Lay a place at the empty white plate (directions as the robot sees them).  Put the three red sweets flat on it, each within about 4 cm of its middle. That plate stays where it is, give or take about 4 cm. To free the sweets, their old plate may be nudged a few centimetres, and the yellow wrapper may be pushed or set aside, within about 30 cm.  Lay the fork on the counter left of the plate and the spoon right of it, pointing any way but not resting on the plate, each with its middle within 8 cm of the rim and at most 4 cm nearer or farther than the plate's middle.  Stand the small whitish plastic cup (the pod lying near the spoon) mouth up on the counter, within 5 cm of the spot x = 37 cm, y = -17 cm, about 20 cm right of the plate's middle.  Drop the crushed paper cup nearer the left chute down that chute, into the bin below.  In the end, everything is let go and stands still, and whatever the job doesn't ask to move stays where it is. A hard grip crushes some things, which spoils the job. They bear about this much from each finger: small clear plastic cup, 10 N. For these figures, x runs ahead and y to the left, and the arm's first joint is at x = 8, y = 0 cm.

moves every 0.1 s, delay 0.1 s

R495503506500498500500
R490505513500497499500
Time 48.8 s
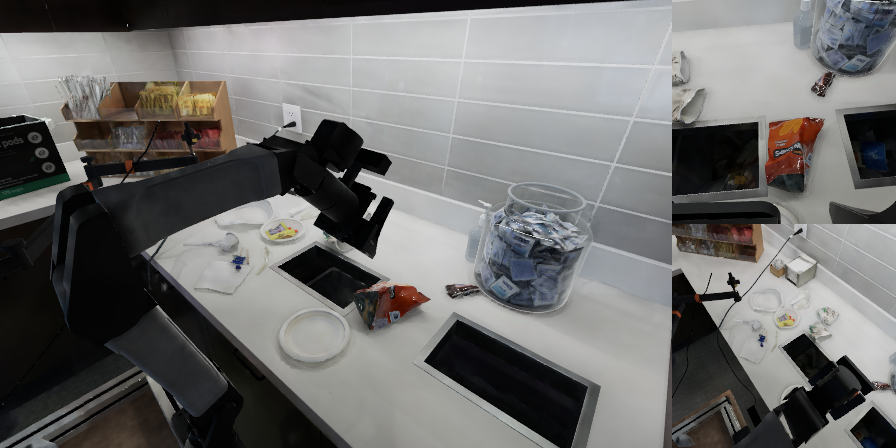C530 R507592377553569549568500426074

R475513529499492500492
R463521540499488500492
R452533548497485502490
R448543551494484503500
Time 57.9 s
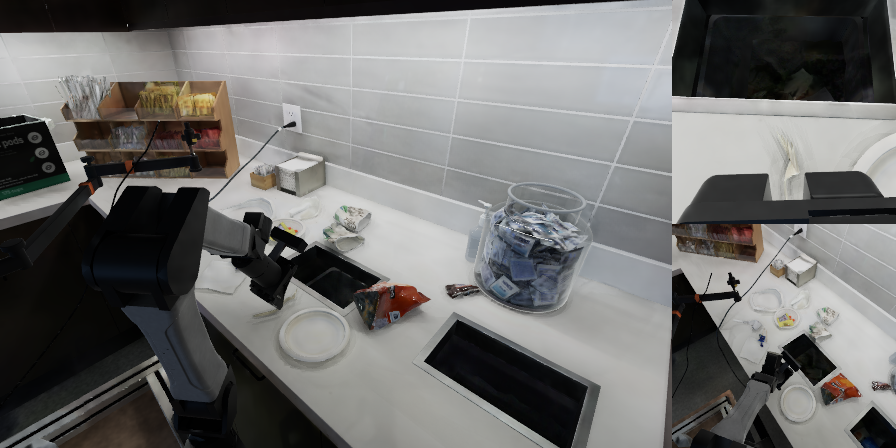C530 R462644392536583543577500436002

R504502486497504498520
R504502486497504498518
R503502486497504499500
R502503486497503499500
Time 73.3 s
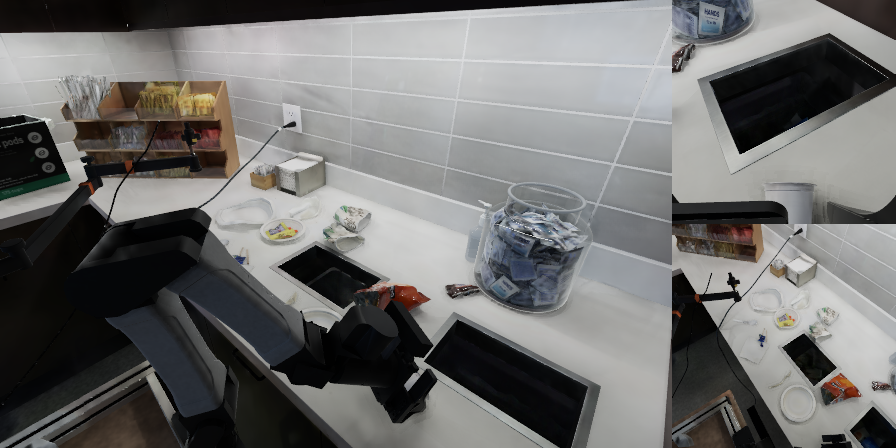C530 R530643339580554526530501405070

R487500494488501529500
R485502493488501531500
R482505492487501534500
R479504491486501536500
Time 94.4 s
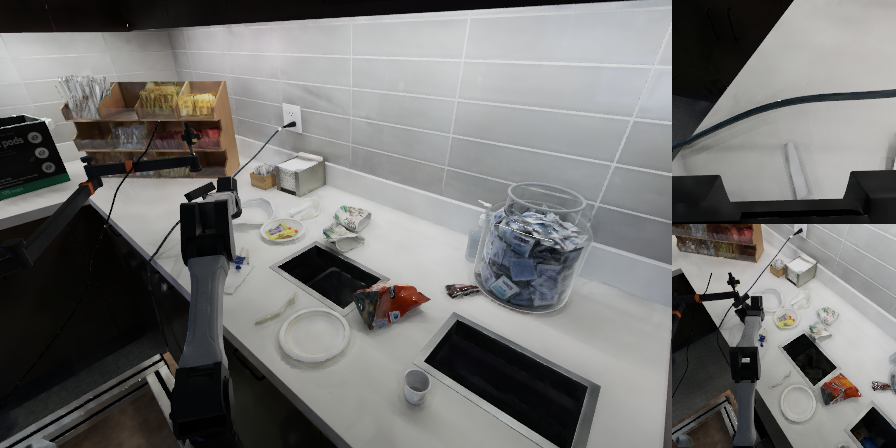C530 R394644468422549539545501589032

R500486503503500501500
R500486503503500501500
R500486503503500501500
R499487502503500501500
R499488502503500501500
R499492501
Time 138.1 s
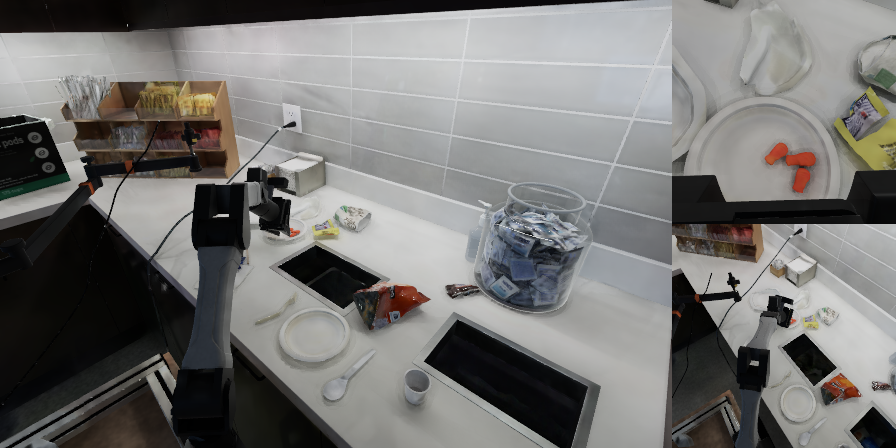C530 R455642471535567566593486465035

R499470517512500501500
R500476513510500501500
R500481508507500501500
R500484504504500501500
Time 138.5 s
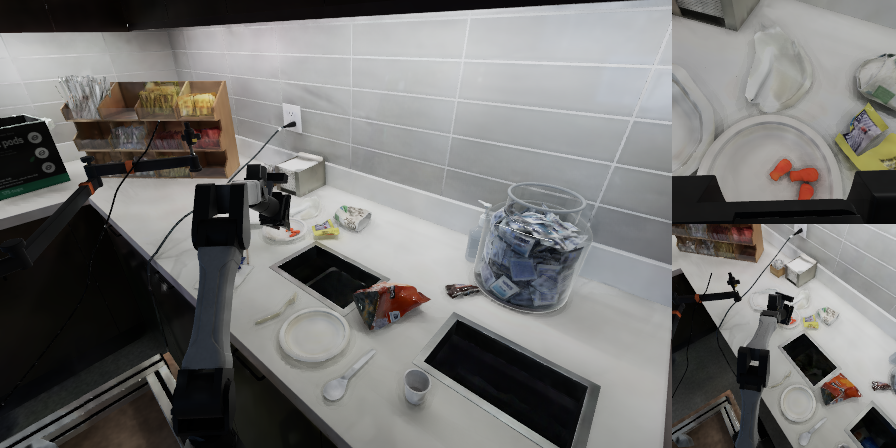C530 R455638475535562570593489464035

R500487501
R499489500
R499492500
R499496500
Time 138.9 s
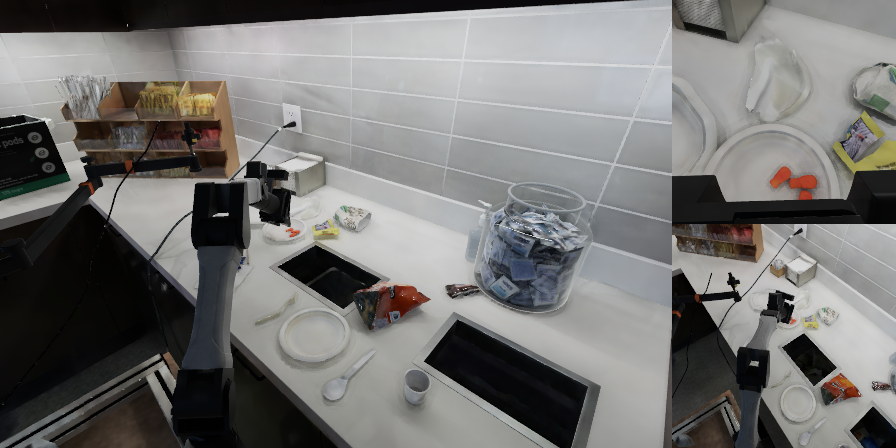C530 R455635476535560572592491463035

hold
R499503499
R499504498
R499504498
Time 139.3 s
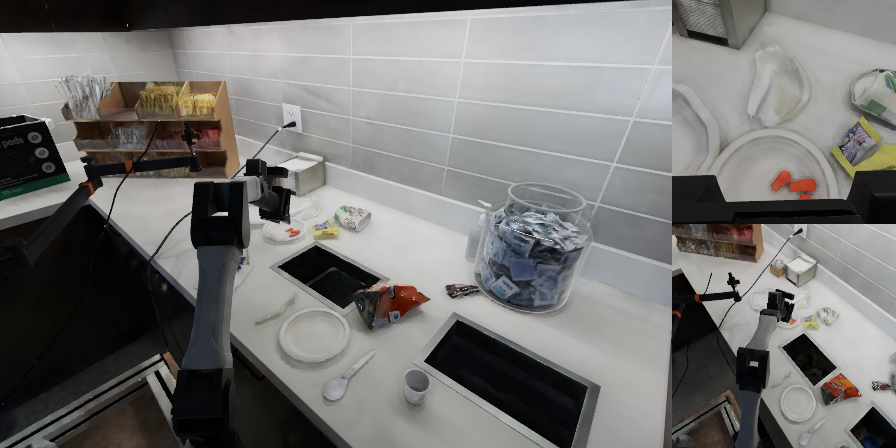C530 R455634476535559573593491463035

R499504498
R499504498
R499504498
R499504498
R500504498
R506501491496502496500
R513499484492504492500
R518498479490506489500
R522496477489507486500
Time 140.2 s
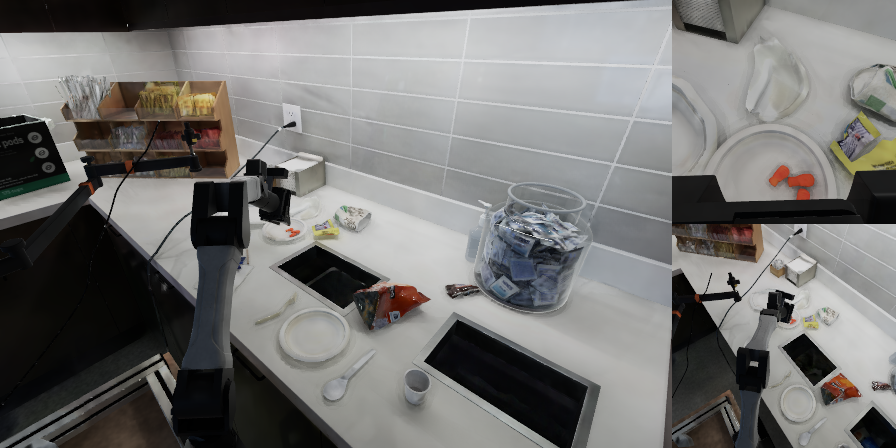C530 R456635474536561570592489462035

R521497479490506486492
R519498482491505488492
R514498487494503490500
R510497491496502493500
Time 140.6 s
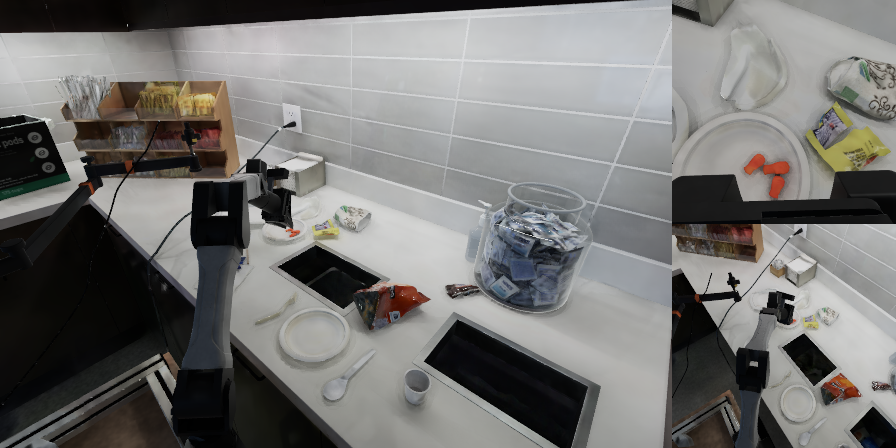C530 R460635469545563563589477460029

R507497494497502494500
R506497495498501495500
R506497496498501495500
R505497497499501496500
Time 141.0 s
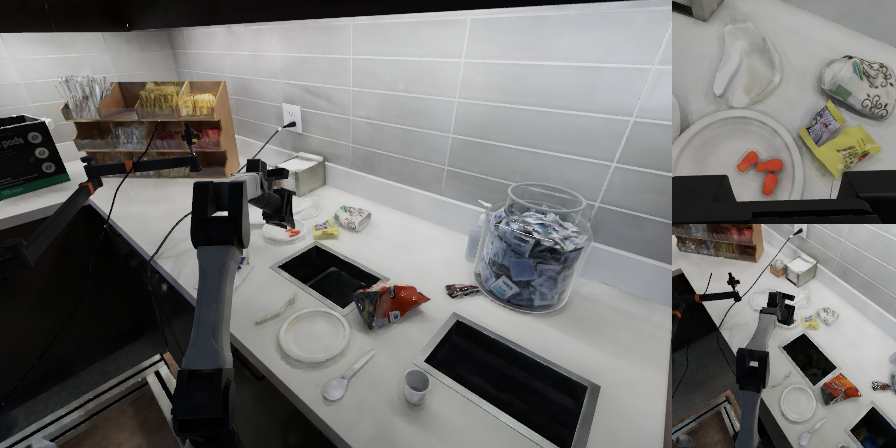C530 R461634469546563562588475459028

R504498497499501496500
R502498497
R501499498
hold
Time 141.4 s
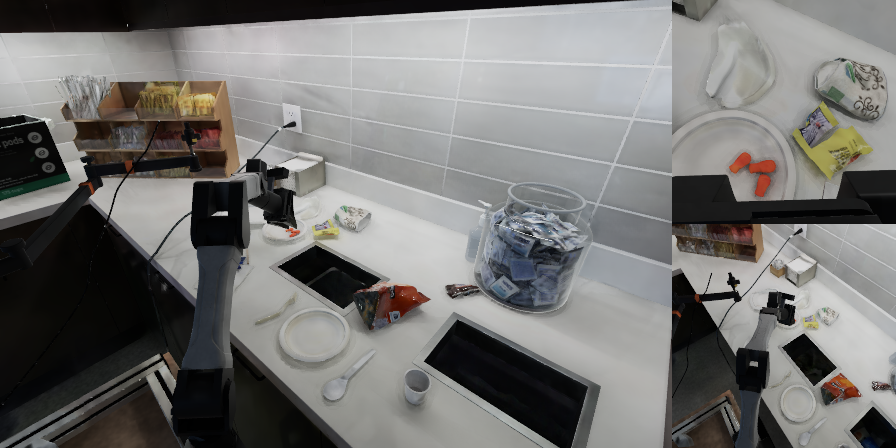C530 R463634468549562561587472459028

hold
hold
R499502499
R499503499
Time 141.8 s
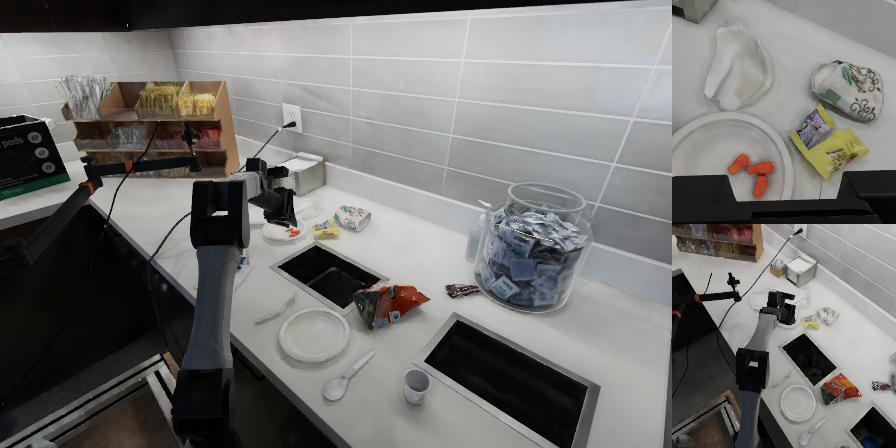C530 R463633468550561561586472458028

R499504499
R500505499
R500504499
R499503500
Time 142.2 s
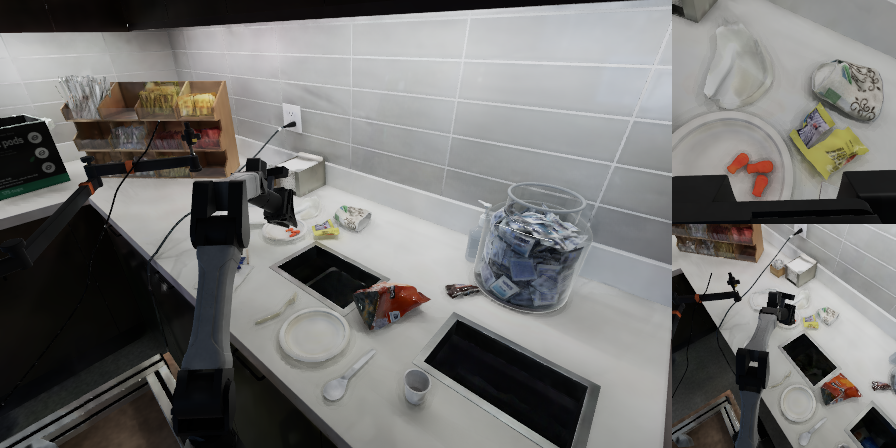C530 R463633468550562561586471458028

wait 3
R498500512506500501500
R497501523511500501500
R495508530513500501500
R494518534514500501500
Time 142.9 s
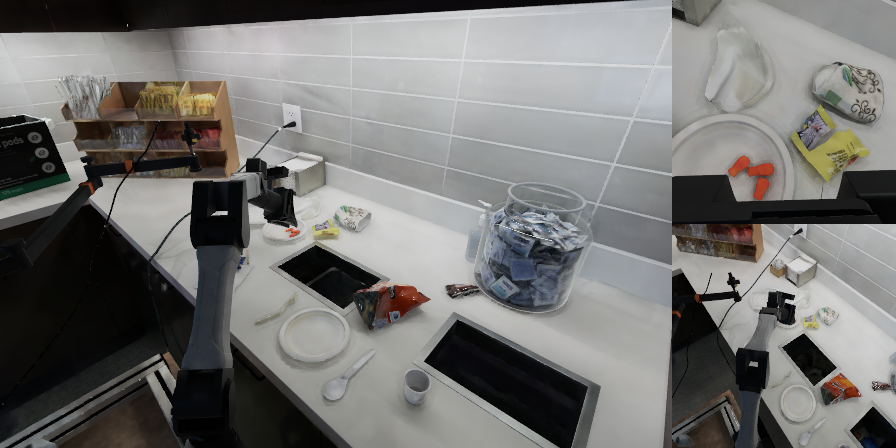C530 R463632471550558564586474457028

R494531527509500501500
R494545519503500500500
R495553510497500500500
R495554505495500500500
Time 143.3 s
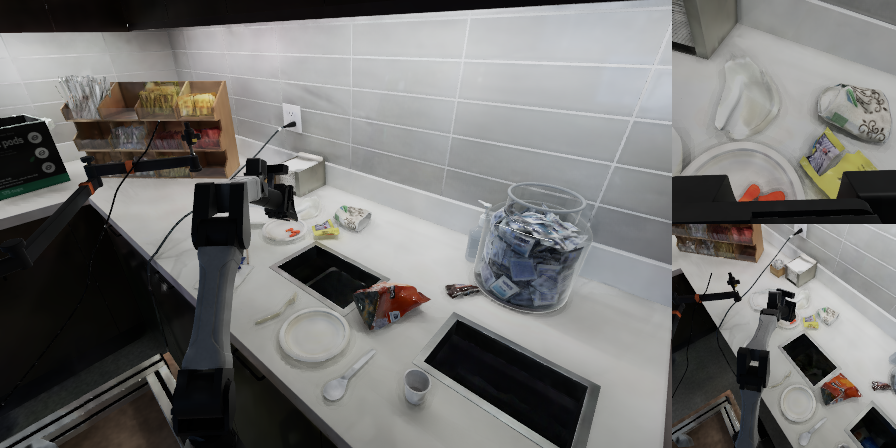C530 R463633476549553569586478455028

R495542504496500500500
R495529505
R495523506
R495523506
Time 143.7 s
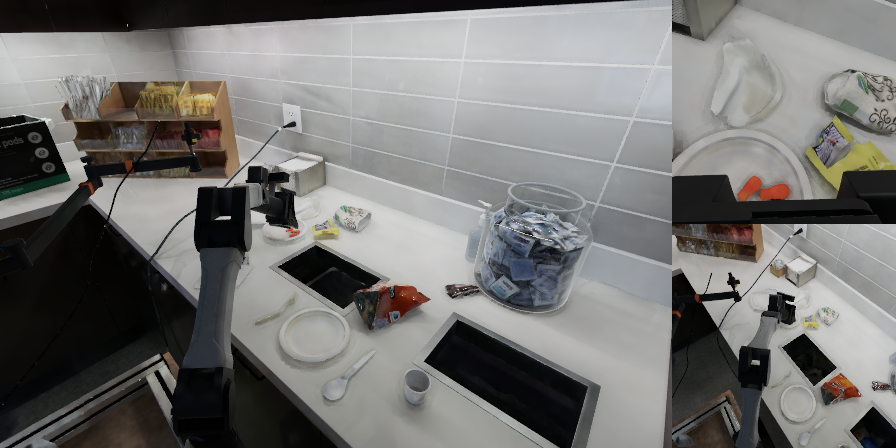C530 R463638476550555567586476456028

R495523506
R495523506
R495523506
R495523506
R496521505
R497515504
R499505503
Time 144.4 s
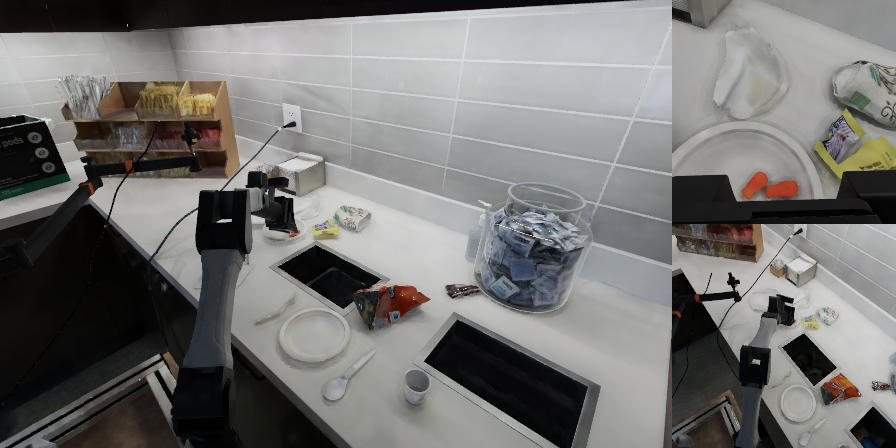C530 R461643476549556566587475457028

R500499503
R501500502
hold
hold
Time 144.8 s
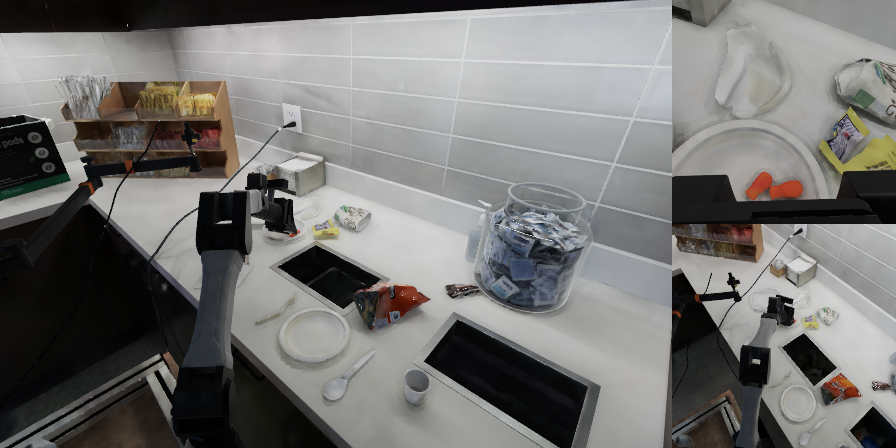C530 R461644477549556567587476456028

hold
hold
R501500500501500500472
R501500500501500500472
R501500499500500500485
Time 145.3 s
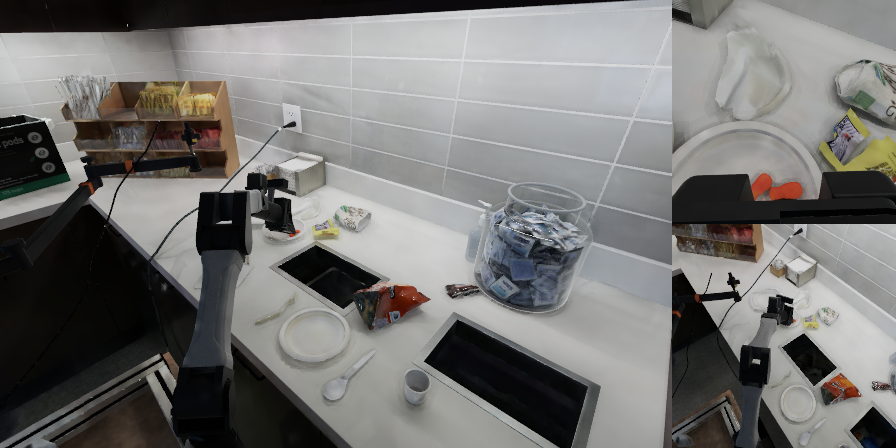C530 R461644478550555567586476456007

R500503496
R500504496
R500504496
R500503496
R500503496
R500503496
R500504496
R500503496
R500503496
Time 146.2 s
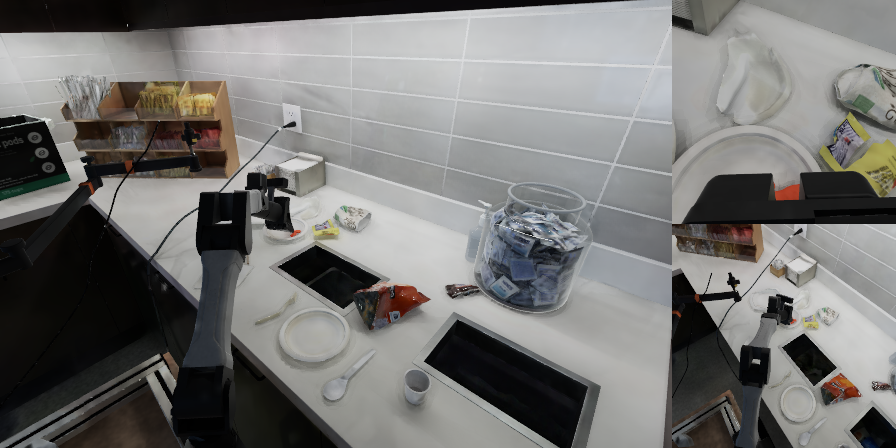C530 R461643478550554568586477455000

R500503497
R499502497
R500502497
R500502497
R500502497
R499502498
R500502498
R500502498
R500502498
R499501498
R500502498
R500501498
R500502498
R499501498
R500502498
R500501498
R500501498
R499502498
R500501498
R500490499501500500500
R500479501504500500500
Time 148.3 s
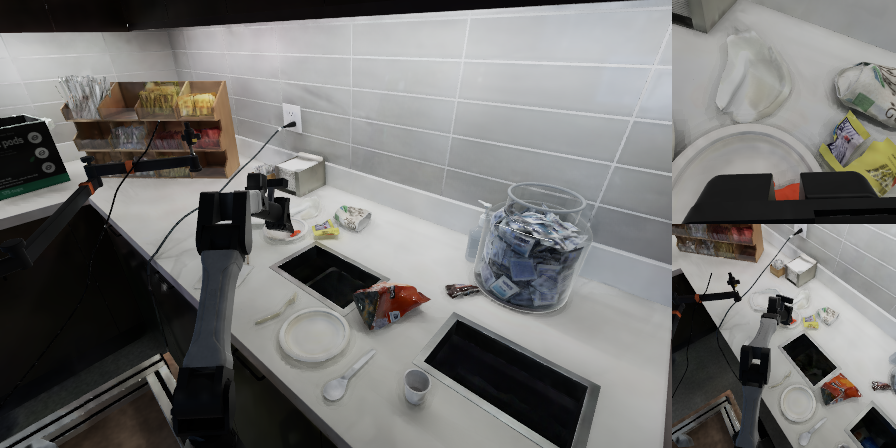C530 R461644478550555567586476455000

R500473497502499500514
R500467496502499500507
R501468488498500500517
R502467484496500499505
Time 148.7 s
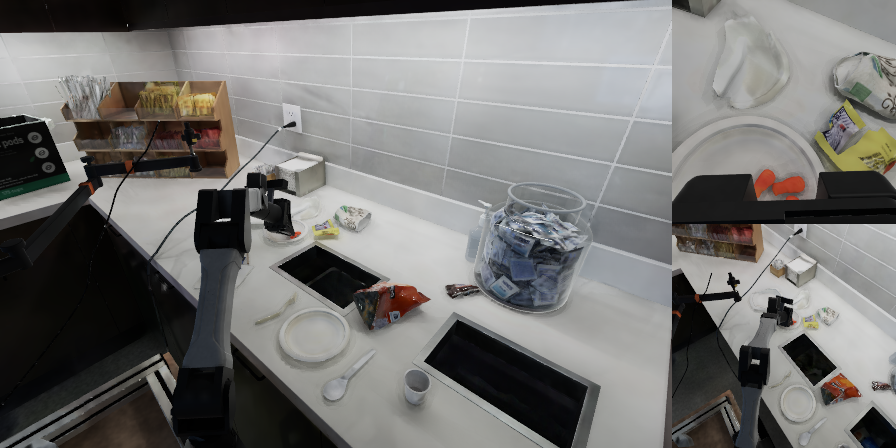C530 R461643472549560563587473458006

R502468486497500499521
R502466493500500499507
R502464503506500499507
R501465510509500499500
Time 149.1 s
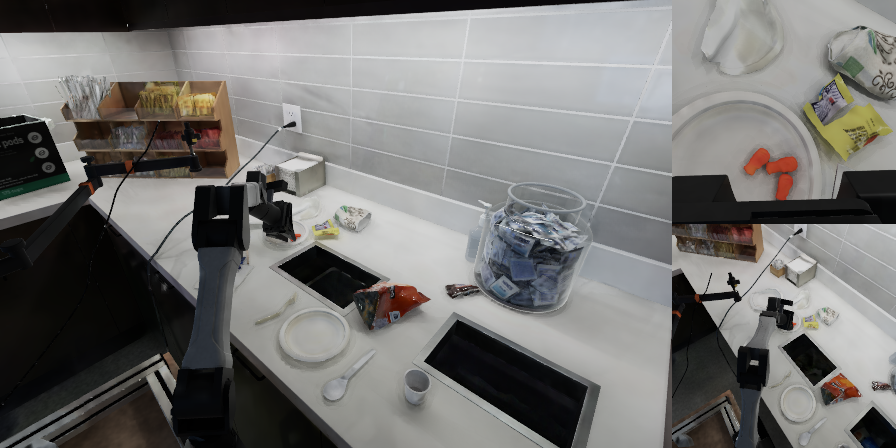C530 R461643464549568555587467462028

R500465516511500500500
R501465518512500500500
R501464519513500500500
R500464520513500500500
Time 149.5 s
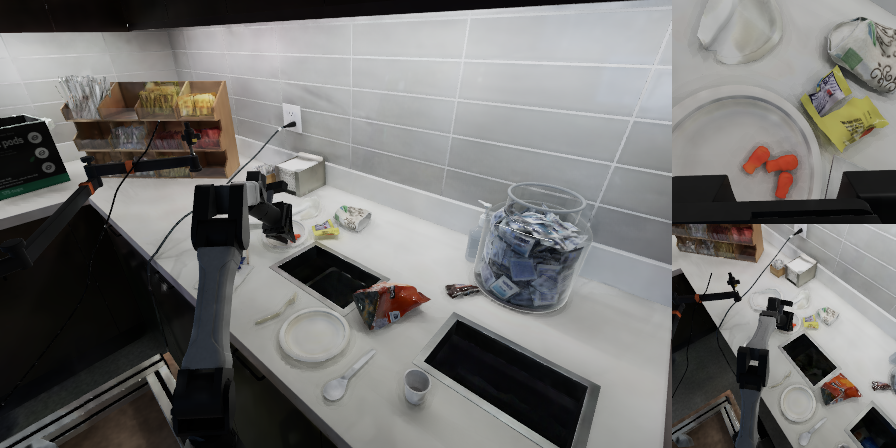C530 R461643462549569553587466463028

R500465520513500500500
R500469519512500499500
R500474518511500499500
R500482515509500499500
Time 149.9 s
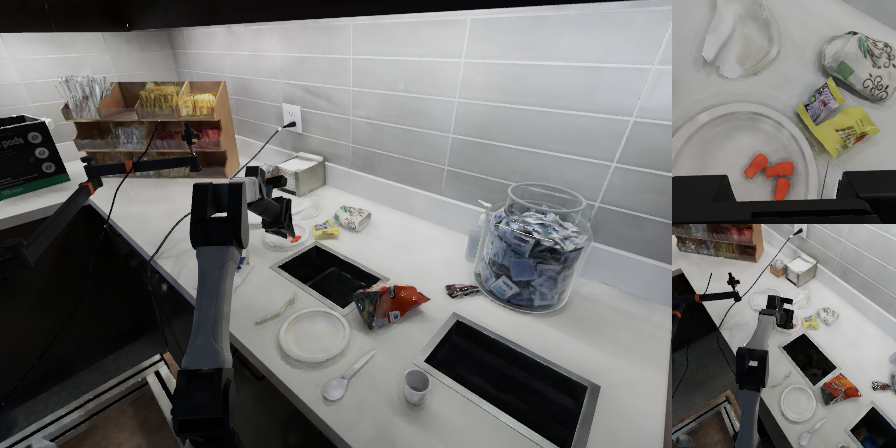C530 R461638464549567556587468462028

R501490511506501499500
R502497506503501499500
R502501502
R502505499
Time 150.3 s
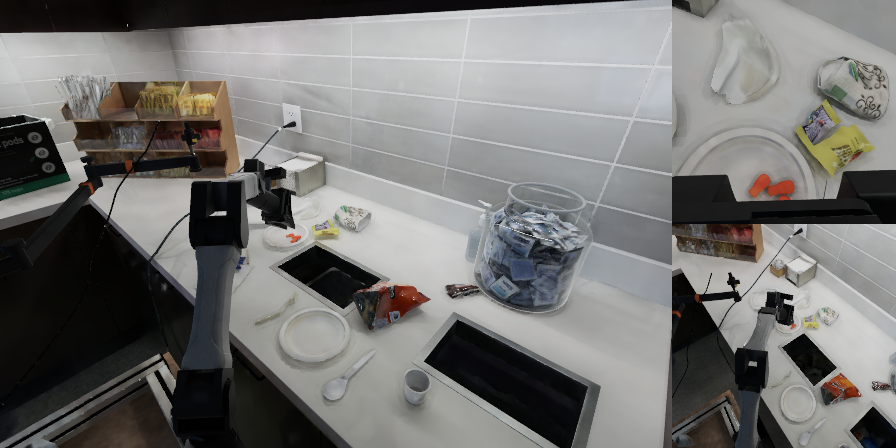C530 R461634468549562561587471460028

R502506497
R502506497
R501507497
R501507497
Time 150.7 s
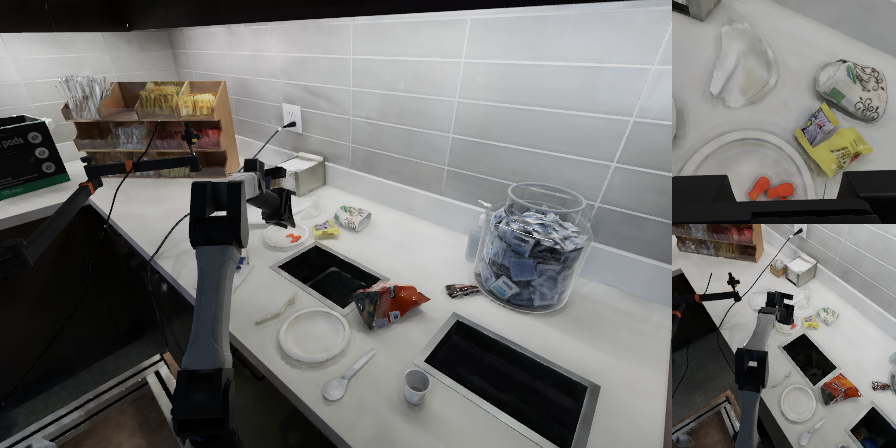C530 R461633468550562561587471459028

R500507498
R500507498
R500507498
R500507498
R500506498
R500506498
R500506498
R502496492502502502500
R504485486507505503500
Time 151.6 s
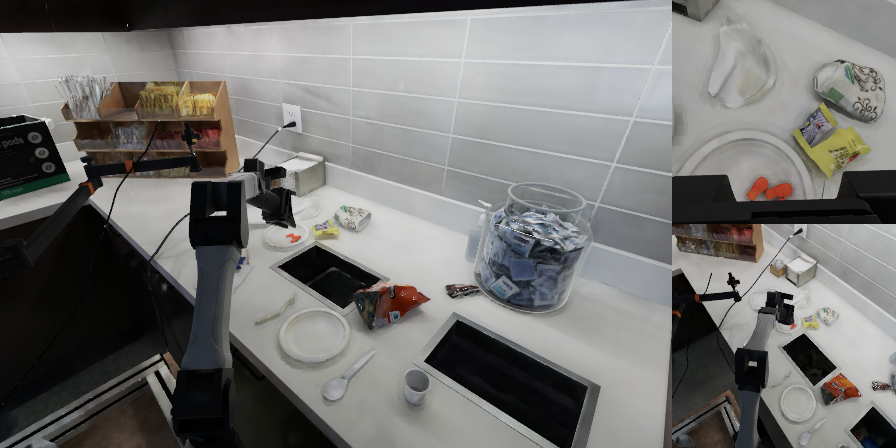C530 R462634468550561561586471459028

R506493477504506503500
R507491478505507503500
R506482492508506503500
R505480500509505503500
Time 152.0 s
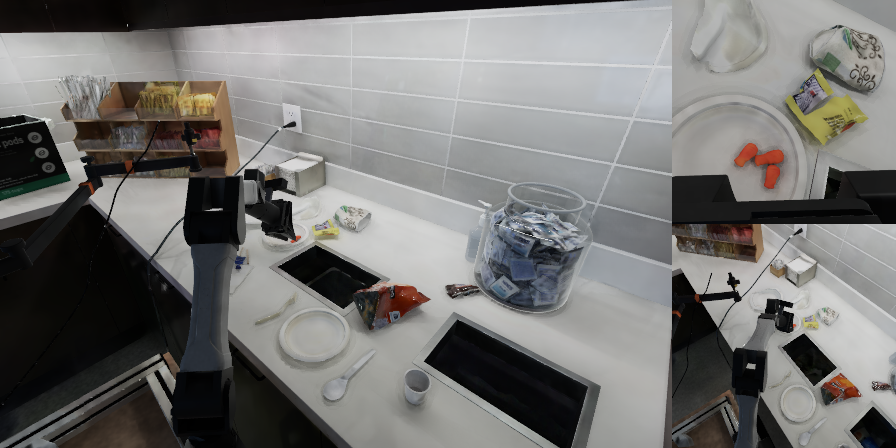C530 R462640459551565556585469458028

R504479505509503502500
R503480505507503502500
R502479504507502501500
R502479504506502501500
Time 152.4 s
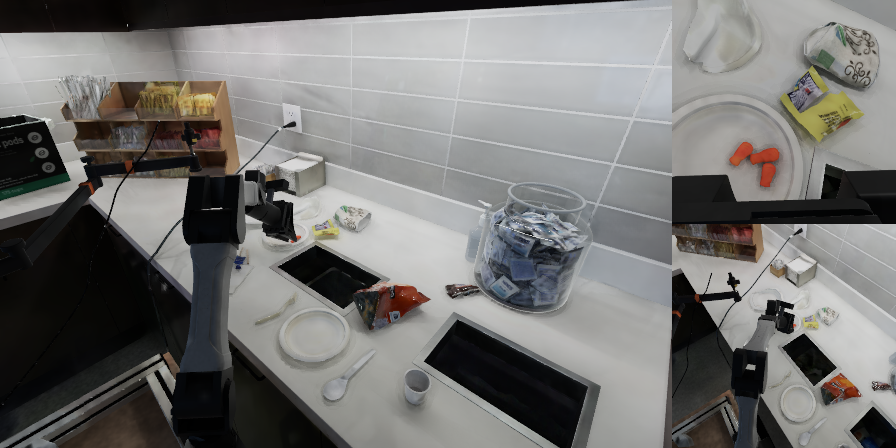C530 R463640459552565556585471456028

R502480504506502501500
R502485503505501501500
R501493502
hold
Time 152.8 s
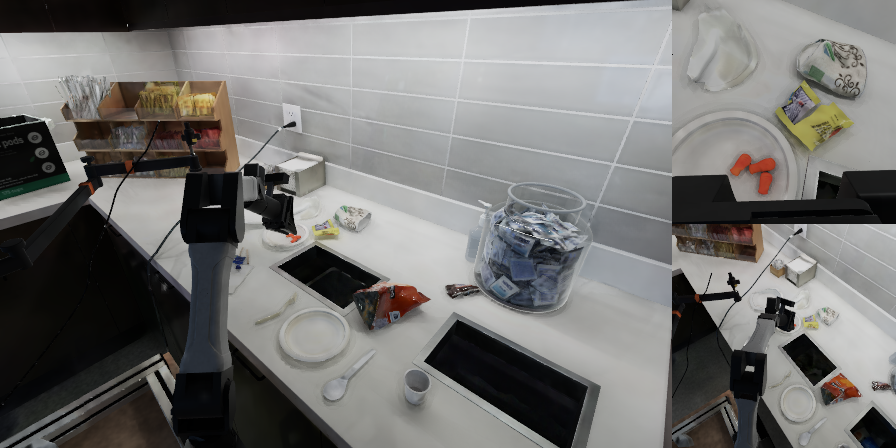C530 R463634460552562559584474453028

R500507498
R499509497
R499508497
R499506498
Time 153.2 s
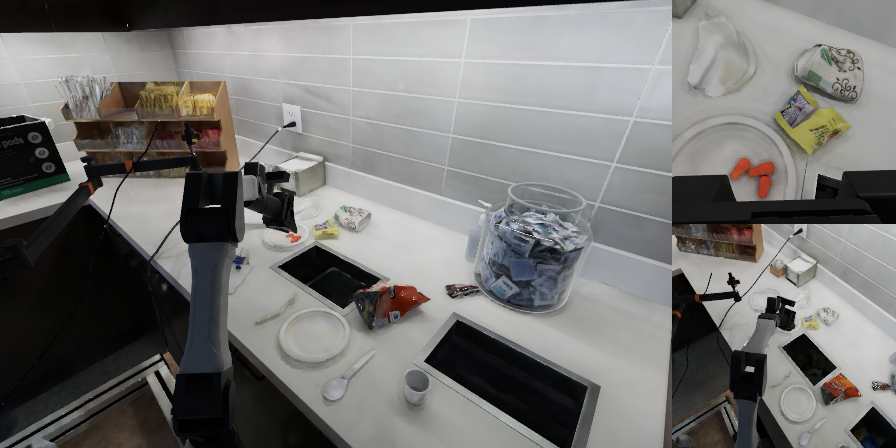C530 R463633460552561559584475452028

R499504499
R499503500
R499503500
R499503500
R499503500
R499503500
R499503500
R499503500
R499503500
R499503500
R499502500
R500502510503500499500
R500502520508500497500
R499508527511500496500
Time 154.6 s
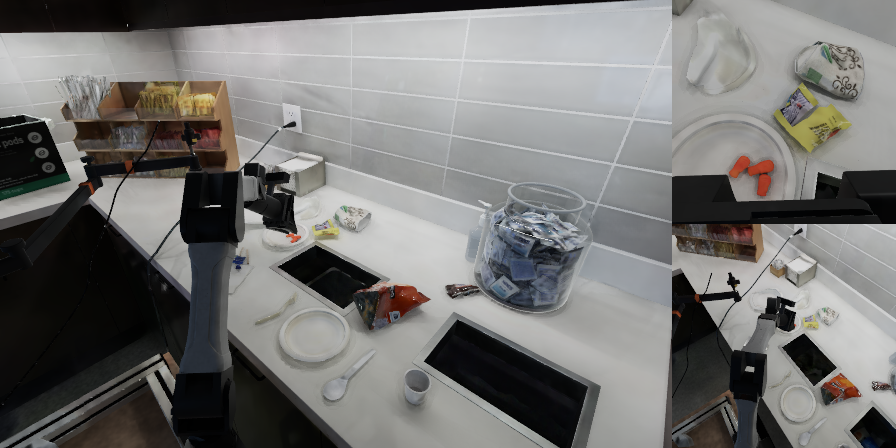C530 R463634460552561560584475452028

R499517532511500495500
R501525523506501495495
R500529515502501496495
R499523508500501496500
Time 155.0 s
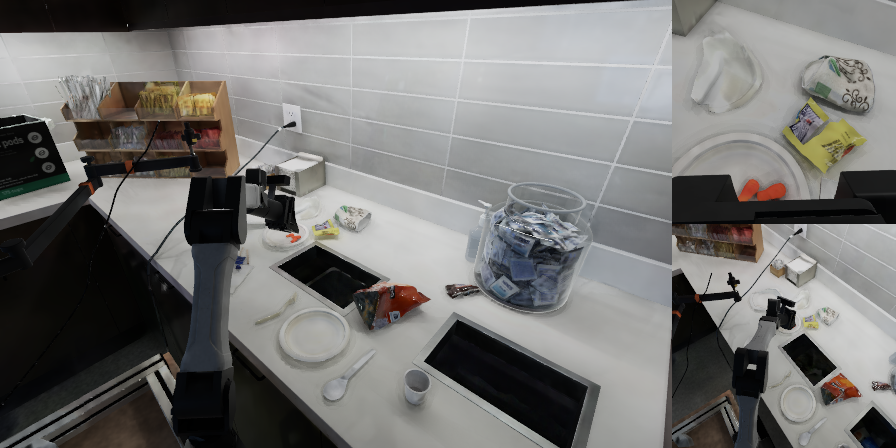C530 R464639467553555564584477450022

R498516506500500497500
R498514505500500497500
R498516504
R499517503498500497500
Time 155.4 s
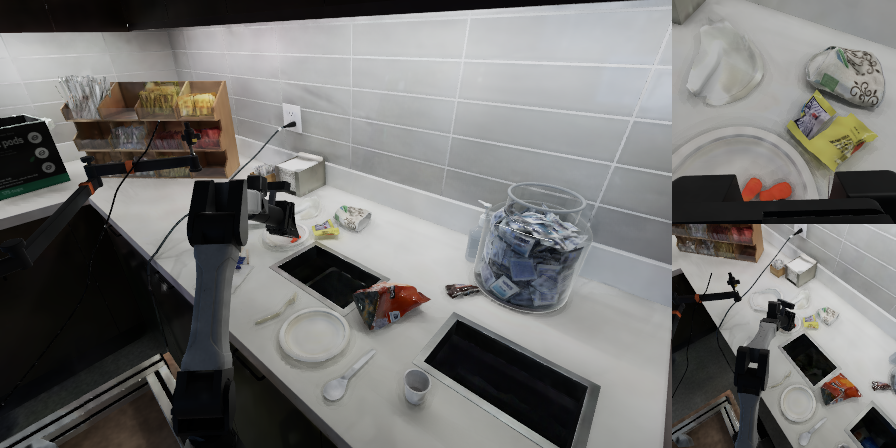C530 R464642468554555564583477450022

R499515501498500497500
R499512501498500497500
R498509501
R498509501
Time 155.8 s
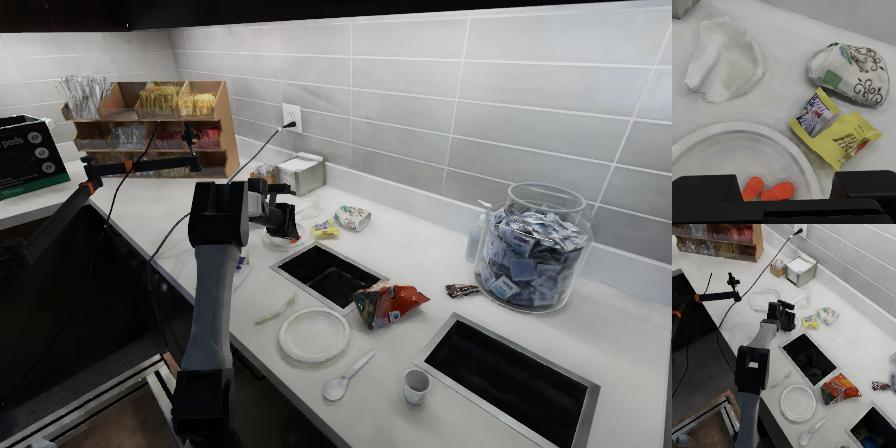C530 R464644468554555564583476450022

R498509501
R498509501
R499508501
R499508500
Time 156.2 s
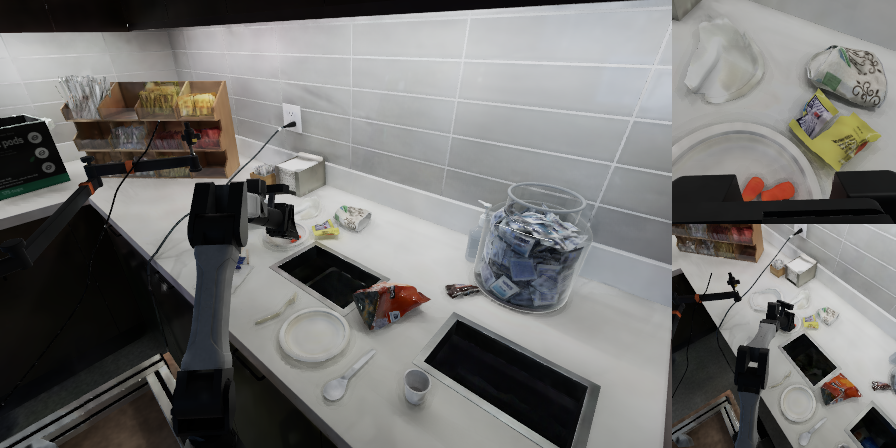C530 R464644468556553564582474450022

R498508499
R498508498
R498507498
R499507498
R499507498
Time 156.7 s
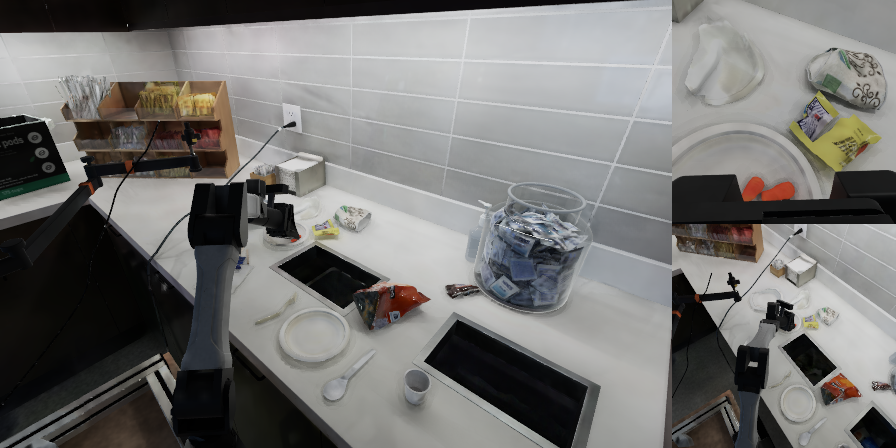C530 R464644469557552564582473449022

R498507497
R499507497
R499507497498500501495
R499506497498500501495
R500506496498500501492
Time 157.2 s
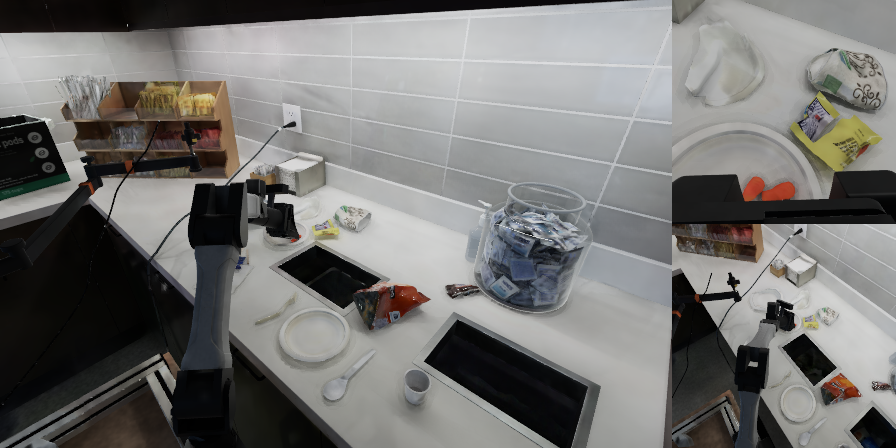C530 R464645470556552565583474450014

R501505495497501501494
R502505495498501501495
R502505495497501500494
R501504495497500500495
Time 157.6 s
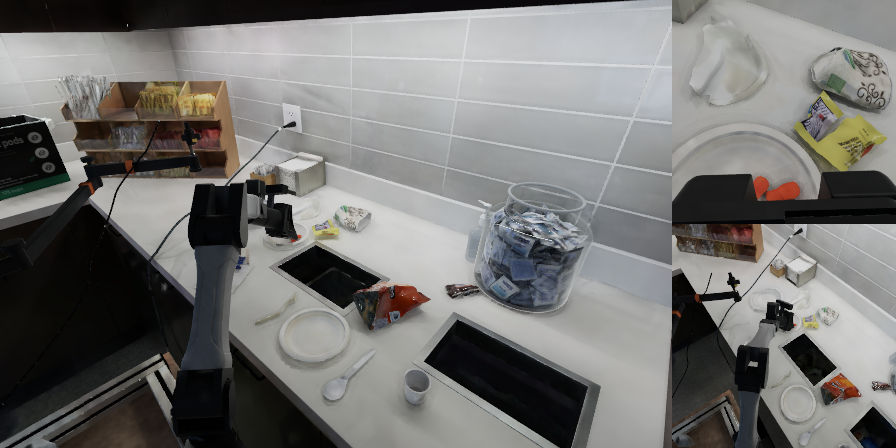C530 R463645470556552565583475450012

R501504495497500500495
R501504495497500500506
R501504495
R500504495
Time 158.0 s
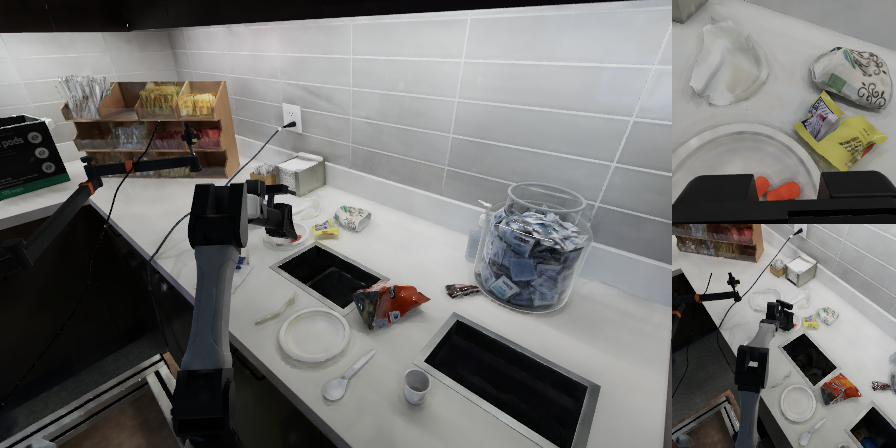C530 R463645470555552565583475450011

R500504496
R500504496
R500504496
R500504496
R500504496
R499503500499500500500
R498503504
R496502509501499500500
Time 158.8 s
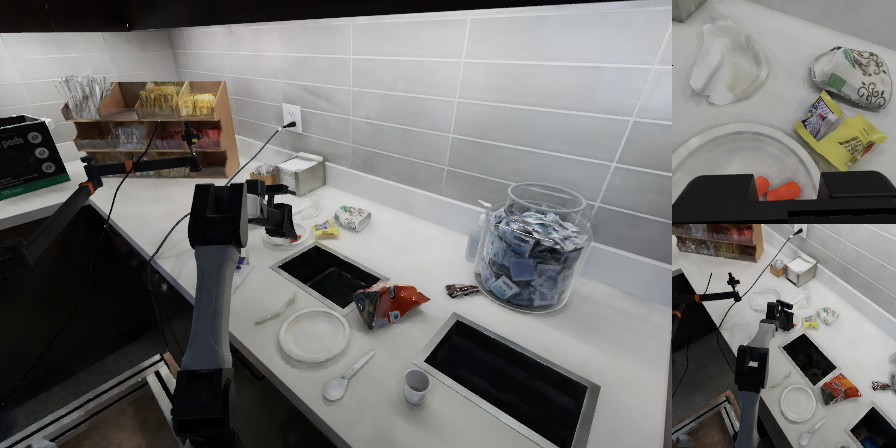C530 R463645470555553564583474450011

R495502513
R494502516504499500500
R493501518505499501500
R493502514504498501500
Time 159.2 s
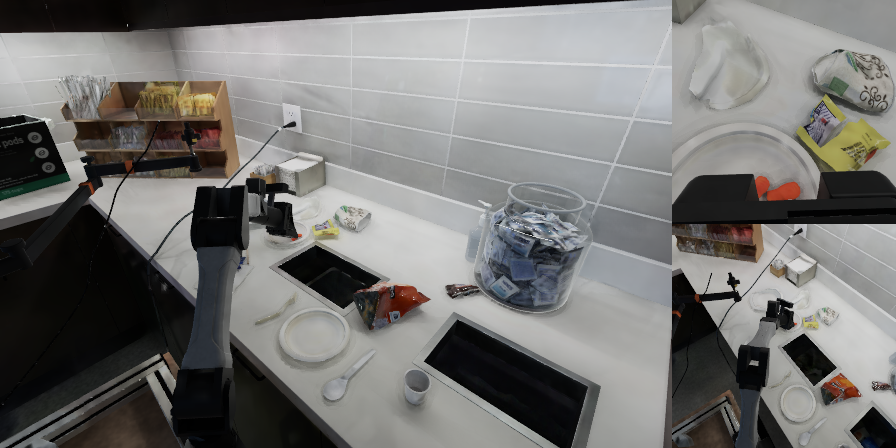C530 R464645472556552564582474449011

R492502510504498501500
R492502508503498501500
R492502507503498501500
R492502507503498501500
R492502507503498501500
R492502507503498501500
R493502507503498501500
R492489508506498501500
R492475510508498501500
R492460510511498502500
R492445511514498502500
R491434510516497502500
R489422509518496503500
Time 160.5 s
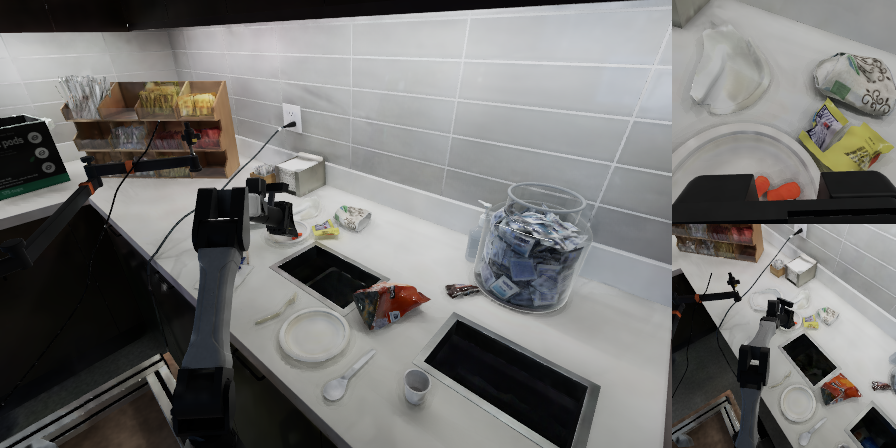C530 R464645473556552564582474449011

R485412502521494504500
R482401498524492505500
R478403488525489507500
R475405486527487508500
